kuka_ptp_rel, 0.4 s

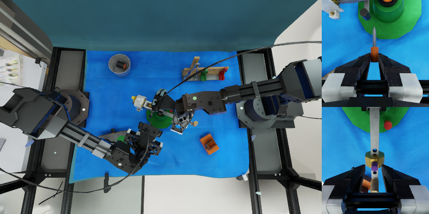R joints 7 12 6 3 74 29, -61 -78 125, -4 -5 -100, 92 -38 -2, 28. L joints -32 26 4 34 78 -109, -118 72 76, 58 -12 -80, -38 -92 -14, 12. Camera -167 21 772, 23 -2 -97, 0 -100 2

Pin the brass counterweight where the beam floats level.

R: PTP_REL {A1 -0.02, A2 -0.07, A3 0.30, A4 0.05, A5 -0.14, A6 -0.02}
R: GRIP(27.9)
L: GRIP(3.7)
